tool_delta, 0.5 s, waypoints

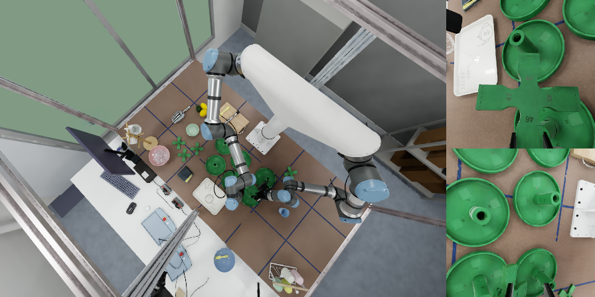R 164 1211 -95, 37 89 27, 53 -44 72, 40. L 272 1300 -174, -47 88 -11, 68 44 58, 33. Camera 1503, 0 98 17, 100 0 0

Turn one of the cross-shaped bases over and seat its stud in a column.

R445480631570488555460 L435498524452497476467
